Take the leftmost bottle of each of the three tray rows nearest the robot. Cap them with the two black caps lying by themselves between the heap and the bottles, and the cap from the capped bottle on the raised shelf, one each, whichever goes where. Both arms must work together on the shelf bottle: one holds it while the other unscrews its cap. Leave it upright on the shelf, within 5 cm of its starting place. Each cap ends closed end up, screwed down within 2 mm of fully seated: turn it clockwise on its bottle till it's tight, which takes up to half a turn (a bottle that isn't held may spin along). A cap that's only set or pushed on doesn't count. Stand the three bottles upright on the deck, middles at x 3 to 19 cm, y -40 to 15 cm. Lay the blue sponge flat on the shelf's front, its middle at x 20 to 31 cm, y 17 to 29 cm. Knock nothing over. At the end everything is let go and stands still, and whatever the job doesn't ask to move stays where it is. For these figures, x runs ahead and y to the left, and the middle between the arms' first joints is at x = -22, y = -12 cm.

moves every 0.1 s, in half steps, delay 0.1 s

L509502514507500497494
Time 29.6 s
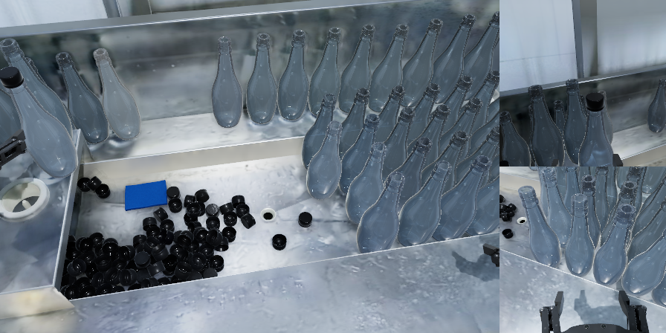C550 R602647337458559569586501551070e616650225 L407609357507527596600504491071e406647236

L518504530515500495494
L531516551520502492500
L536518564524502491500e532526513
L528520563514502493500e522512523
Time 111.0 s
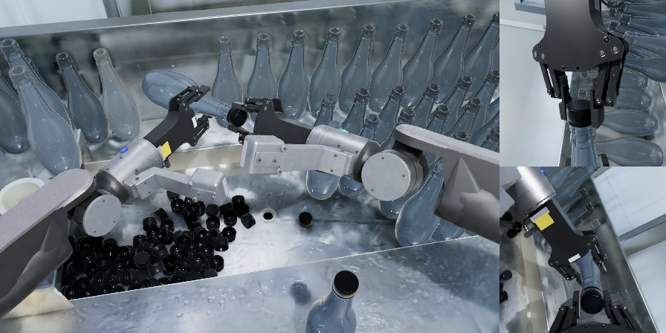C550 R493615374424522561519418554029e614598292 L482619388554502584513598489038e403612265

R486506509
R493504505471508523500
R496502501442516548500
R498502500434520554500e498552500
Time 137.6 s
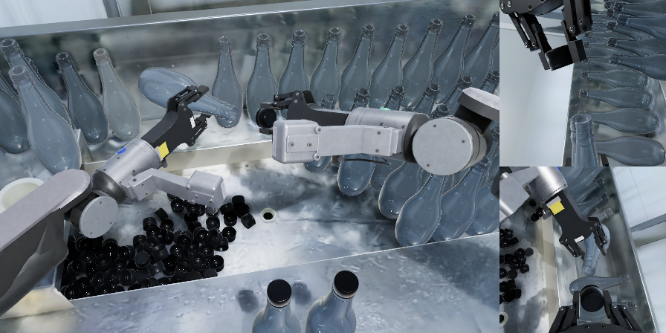C550 R505608367427536558508420559029e620589284 L482618387554502584511599490037e402612264

R468538518511500525500 L502504500
R481532513505500515500 L502502500
R491514506505500507500
R497510504
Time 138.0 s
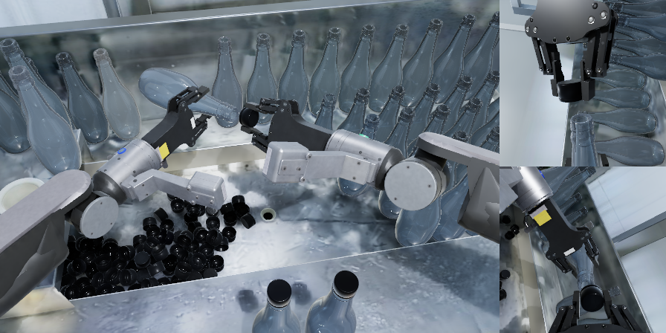C550 R499613371422517561521417551029e619596287 L482618387554502584510599491037e402612264

hold
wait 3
R495504505
R488508510498500498500
R483512515
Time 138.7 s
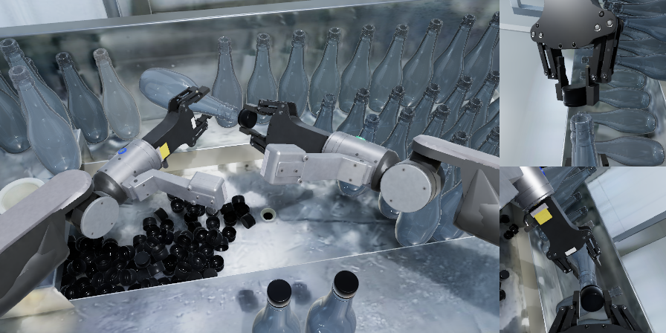C550 R498614372422517561521417551029e618597288 L482618387554502584510599491037e402612264

R478512518
R478512518
R478508516
R484506511
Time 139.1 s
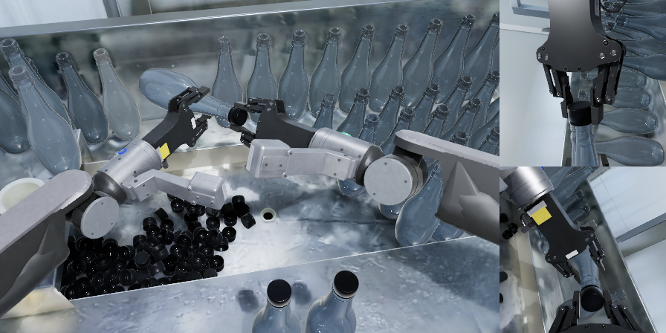C550 R494616375423518561521417551029e614597292 L482619387554502584510599491037e402612264

R486506507
R493504505469508522500
R496504501438514547500 L502498498
R498504500432516554500 L505498497
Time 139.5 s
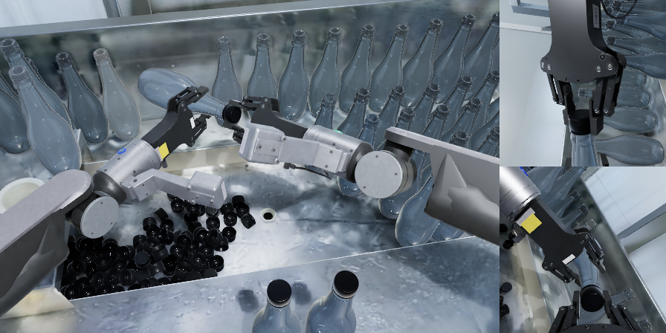C550 R492616377423518561533429563029e612599294 L482619388554503584510599491037e402612264

R498504500432516554500e498552498
R498502500432516554500e498556498
R498504500430516555500
R498504500432516554500
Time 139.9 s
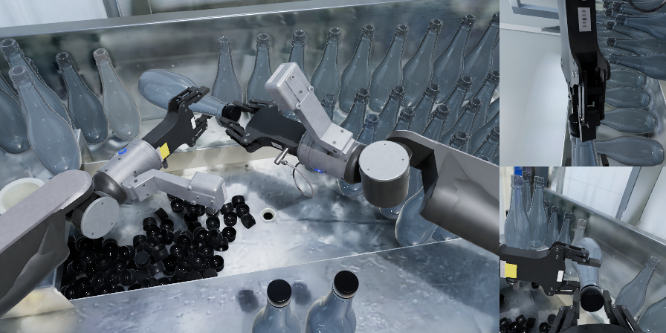C550 R492616377423518561560487579028e612607293 L482619387554502584510599491037e402612264

R498504500433516552500
R498502500432516554500
R498502500432516554500e489552496
R500502500432516554500e487556495
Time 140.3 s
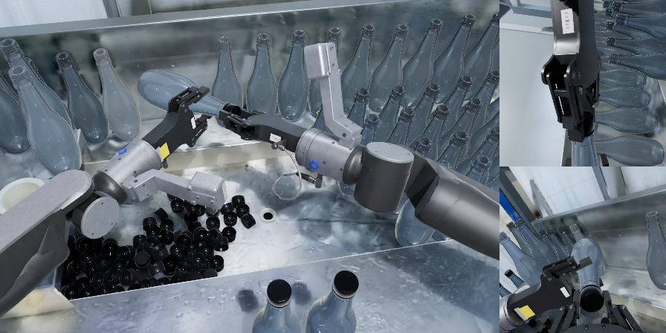C550 R491617377423518561561550562028e610614293 L482619387554503584510599491037e402612264

R500504500430518555500
R500502500461510531500
R498504498490502508500
hold
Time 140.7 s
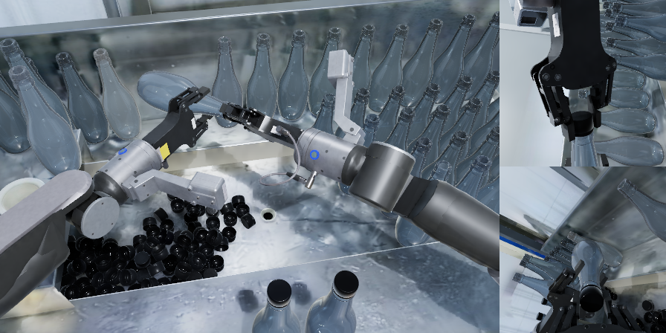C550 R491616377423518561545583532029e608621292 L482619387554503584510599490037e402612264

hold
hold
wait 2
R500502500500500500517
R500502500500500498517
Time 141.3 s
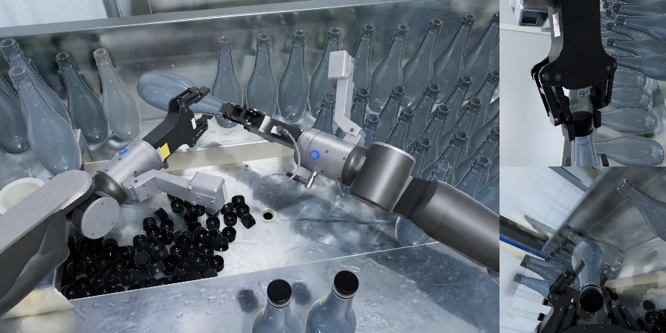C550 R491617377423518561545584532030e608622292 L482619387554503584510599490037e402612264

R500500500500500498512
R500494500 L495502503
R500494500 L495502503
R500494500 L498502502
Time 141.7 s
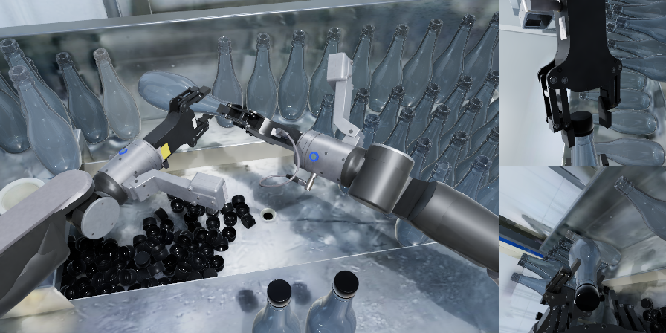C550 R491618377423519561545584531044e608622292 L482618387555502584510599491037e402612264

R500494500 L498502502
R500496502538490473500
R502498502574478445500
R505502505582476435500
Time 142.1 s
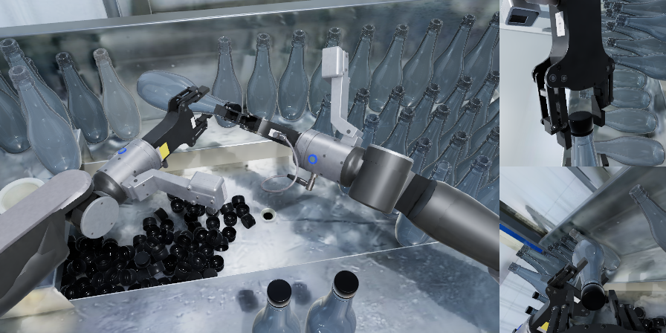C550 R491616376422517560553568550044e609620293 L482618387554502584510599491037e402612264

R507500507584478435500
R505500505584478437500e506480501
R505502503584478437500e504484501
R504502503584478437500
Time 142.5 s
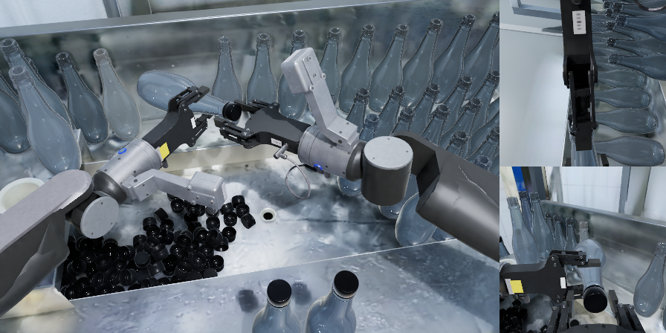C550 R491616377420517557557494582044e610614293 L482618387554502584510599491037e402612264

R503500505584478437500
R505498505546488464500
R505498503510498492500
R504500503
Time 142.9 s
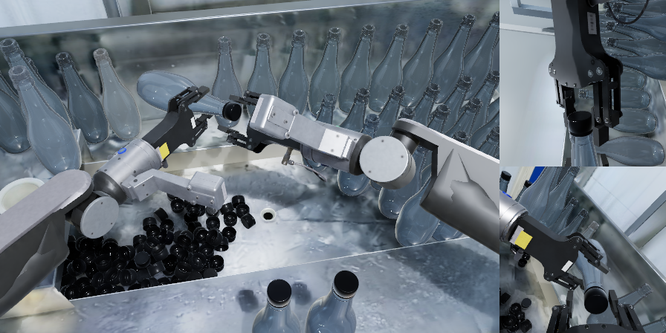C550 R491616377419519556536442573044e611609294 L482618387554502584510599491037e402612264

hold
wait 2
R504498503500500500495
R503496505500500500495
R501496504500500500494
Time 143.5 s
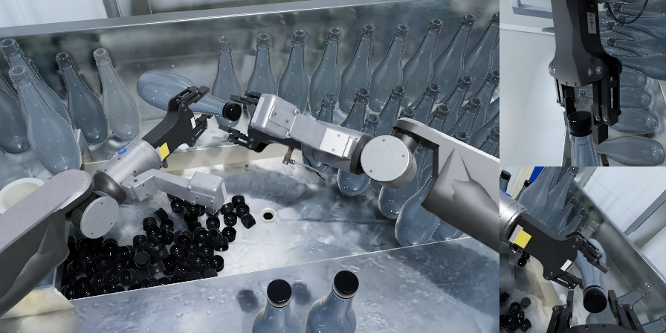C550 R492616377419520556536442573042e611609294 L482618387554502584510599491037e402612264

R500498502500500502494
R498498500500500502494
R498500500500500500494
R498500500469508520494
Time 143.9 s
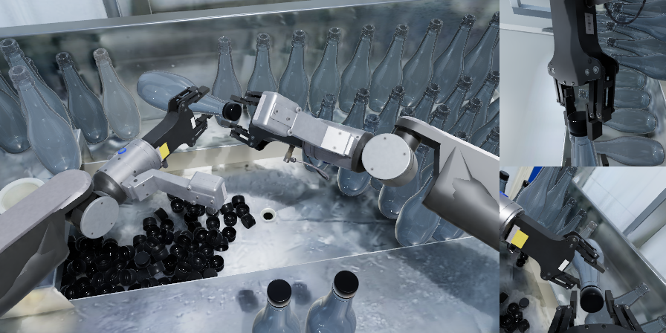C550 R492616378419519556536442573034e611609294 L482618387554502584510599491037e402612264

R498500500438516543494
R498502500431516550494
R498500500431516550494
R500502500429518549495e486552497
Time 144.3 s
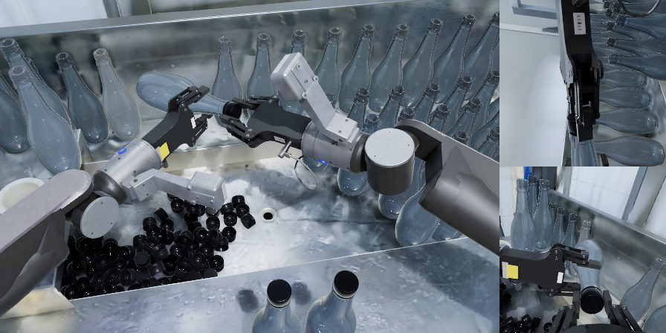C550 R492616378419519556555490583029e610614293 L482618387554502584510599491037e402612264

R498504500429518549495e483556495
R498504500429516549507
R498504498429516549500
R498504498431516550500
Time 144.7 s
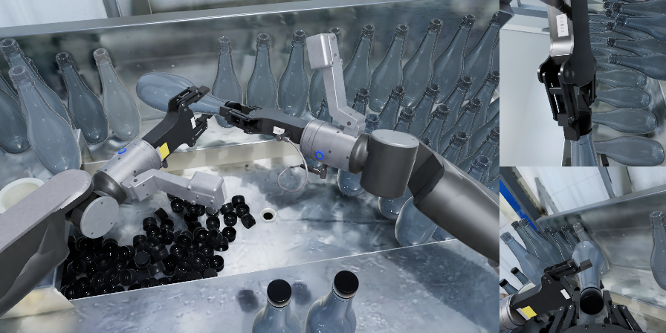C550 R492615378420519556557552563029e607622293 L482618387554502584510599491037e402612264

R498504500431516550500
R498504498460510527500e480536496
R496504497491502506500e486524497
R498504498
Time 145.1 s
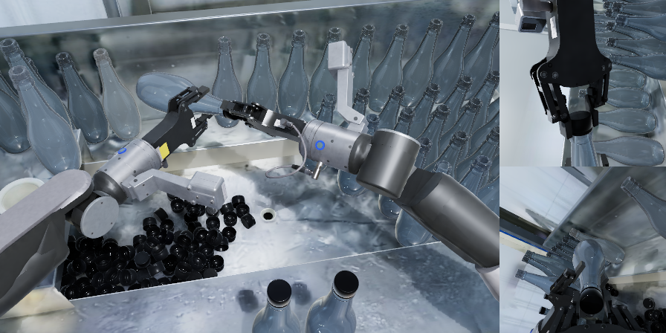C550 R492616378420519557544584533029e604629292 L482618387554502584510599491037e402612264

R498504498
R498504498
R498504498
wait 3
R498502500500500500520
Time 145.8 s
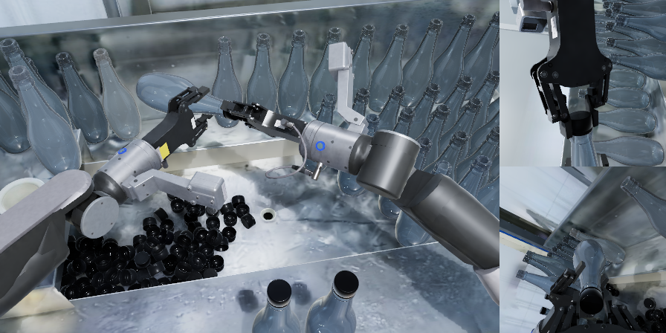C550 R492616378420519557543584533029e604630292 L482619387554503584510599490037e402612264

R498502500500500500520
R500498500500500500513
R502496502
R502496502
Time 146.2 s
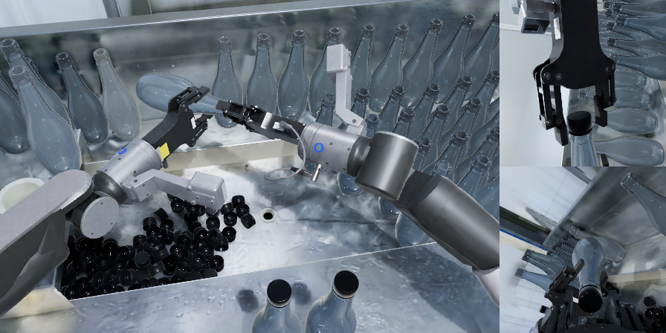C550 R491617377419519556543584533047e604630292 L482619387554502584510599491037e402612264

R502496502
R502496502
R507496497 L498500502
R511496494 L495502503
R523496486 L488504510
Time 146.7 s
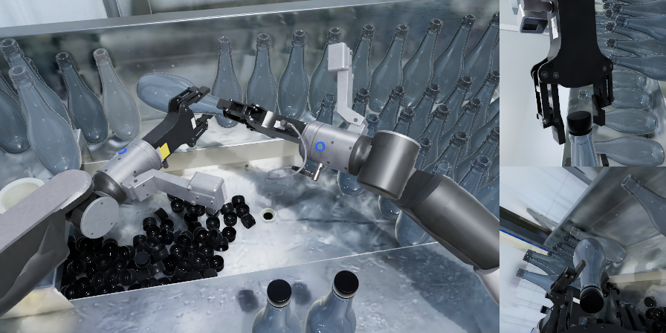C550 R492616377419519556543584533047e605630291 L482619387555502584510599491037e402612264

R531496480 L481504515
R543486478507500493500 L486504497493502493490
R551478480514500489500 L494502478486504487490
R562462486526500481500e538484471 L506502440474510477490
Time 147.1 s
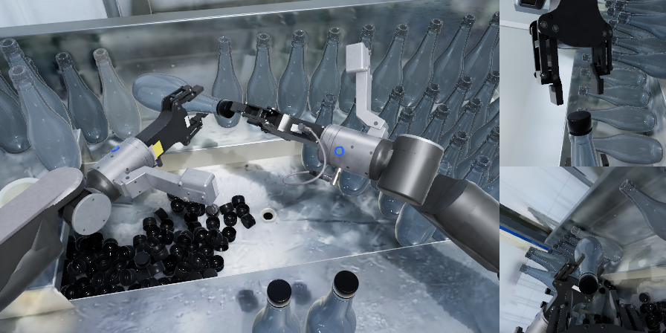C550 R499613374420519557545582536047e610628287 L479619388555503583514598487037e401612263

R567454491534498474500e538480473 L515500413465514469490
R568444495540498473500 L525498395464516464490
R571442500543498470500 L526496389463516462490
R566444499540498471500 L527500387459516461490
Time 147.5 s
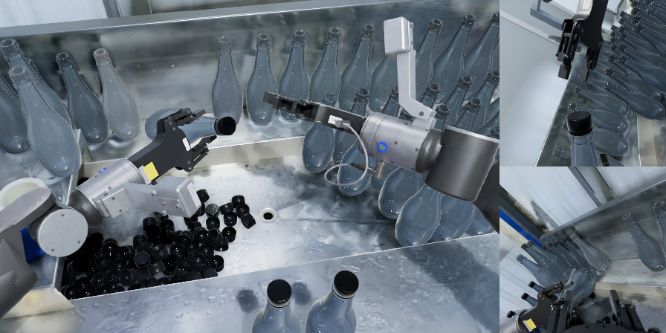C550 R512604372422519560557560556047e618623282 L483619370565508576534586462037e395612253

R559448500536500474500 L525500387458516463490
R541466498524500482500 L525506387460518464490e477510432
R527476499516500489500 L524510389461518462490e481512433
R513490498507498493500 L521526392459516461490
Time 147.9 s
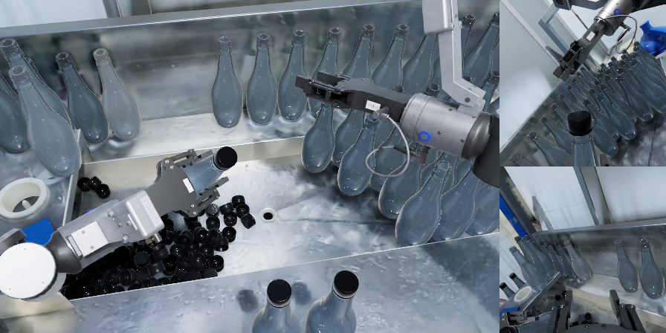C550 R522595372425517564565537567047e624617278 L488618347576510565549558435037e390612240

R503496496 L519538394459516461490
R502500500 L518550400460516464490
L517556403462516466490
L512554427471512474490
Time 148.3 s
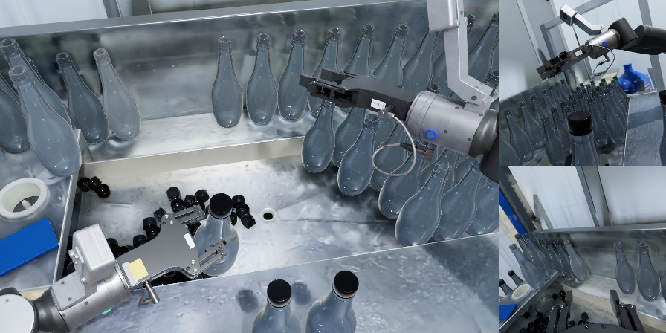C550 R523594372424517563565534568047e624616277 L492625327584504554552523418037e387612229

L508550451481508484490
L505538474489504492490
L504530489495502495490
L503518495
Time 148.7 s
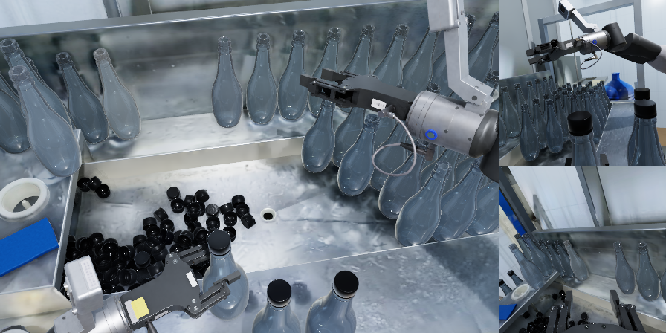C550 R523594372424517563565534568047e624616277 L493633319586502550550509414037e387613225

L503510495
L503508495
L503508495
L504508493
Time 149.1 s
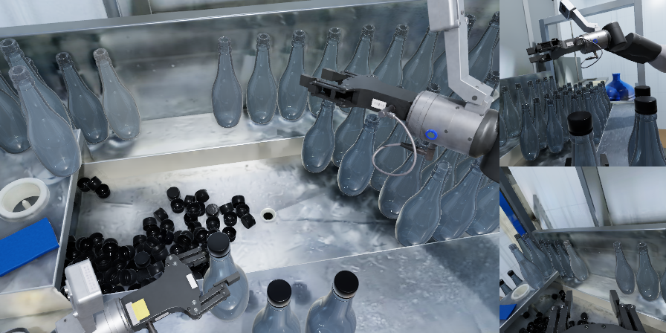C550 R523594372424517563565534568047e625616277 L493634319586501550550509414037e387613225

L503508495
L503508495
L503506495
L503506496
L503506496
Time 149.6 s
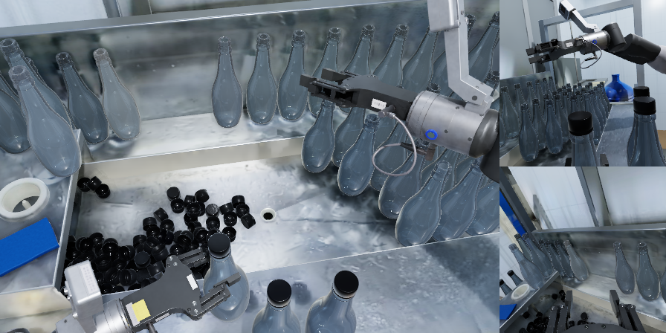C550 R523594372424517563565534568047e625616277 L493634319587500550550508414037e387614225

L500506498
L500506498
L500506498
L500506498
L500506500
L500504500
L500504500
L498504500
L498504500
L498504500
L498504500
L498504500498500502535
L498504500498500502535
L498500502500500500529
L499490504504500499510
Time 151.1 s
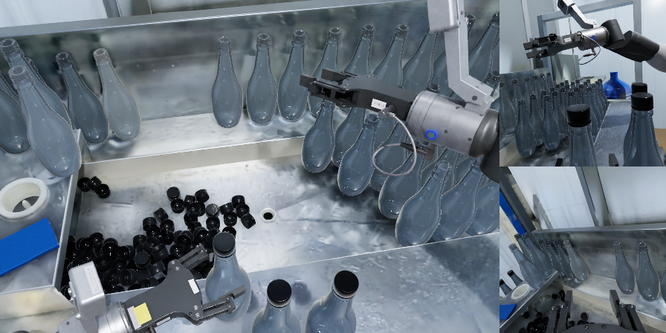C550 R523594372424517563565534568047e625616277 L494636318587502549549507413065e387614225

L499494504
L500494502
L500496502
L493496496
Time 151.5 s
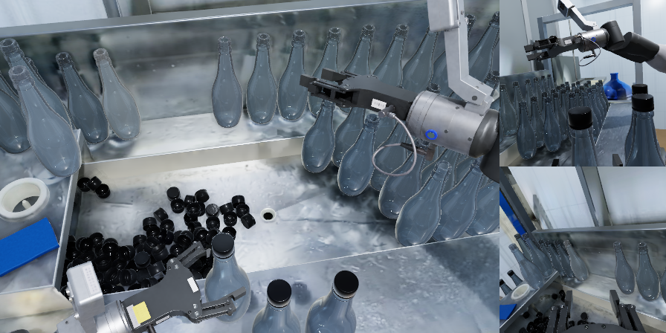C550 R523594372424517563565534568047e625616277 L493635318587501549549508413070e387613224

L484496491
L463496480
L451496472
L443498470
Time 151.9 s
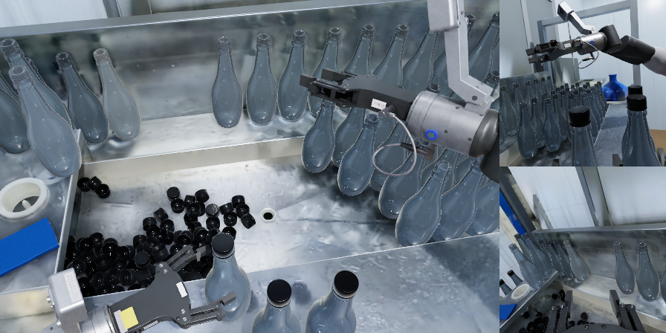C550 R523594372424517563565534568047e625616277 L489634315587500549549508413070e386610220

L443500470
L457502479
L472504486
L487502493
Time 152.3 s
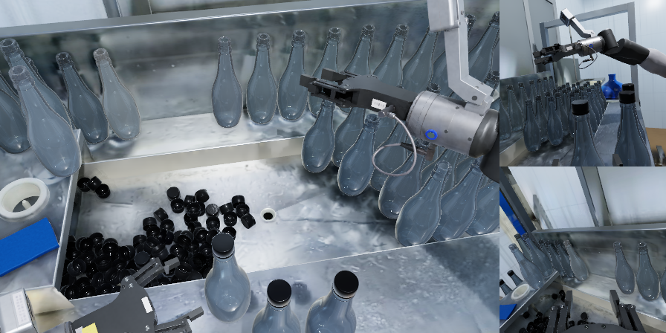C550 R523594372424517563565534568047e625616277 L479633310587500549549508413070e386604212

L496502497
hold
hold
hold
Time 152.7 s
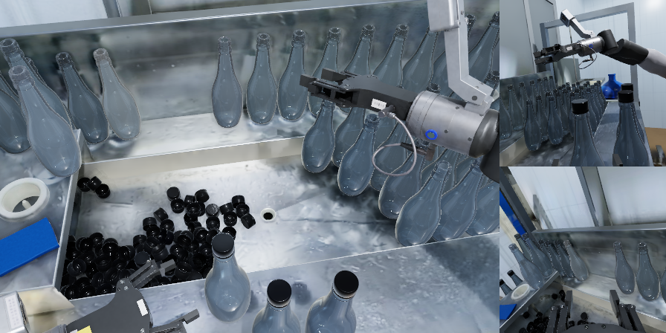C550 R523594372424517563565534568047e625616277 L479633310587500549549508413070e386603211

hold
hold
hold
hold
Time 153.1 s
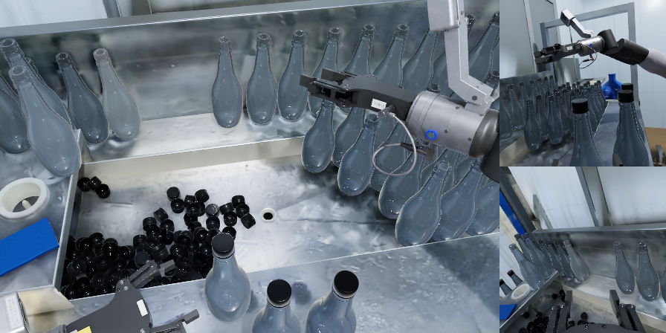C550 R523594372424517563565534568047e625616277 L478633310587501549549508413070e386603211

hold
hold
hold
hold
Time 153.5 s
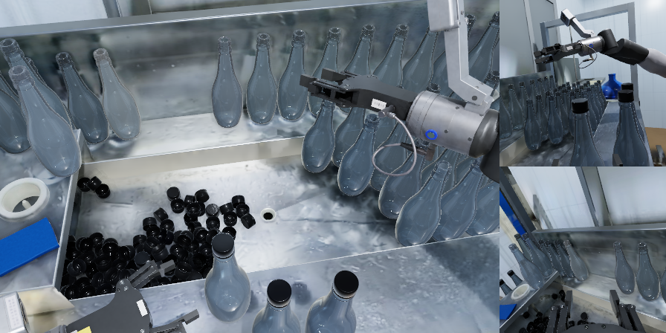C550 R523594372424517563565534568047e625616277 L478633310587501549549508413070e386603211

hold
hold
hold
hold
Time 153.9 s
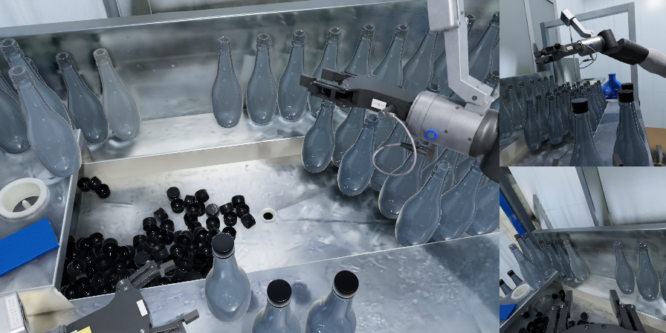C550 R523594372424517563565534568047e625616277 L478633310587501549549508413070e386603211

done
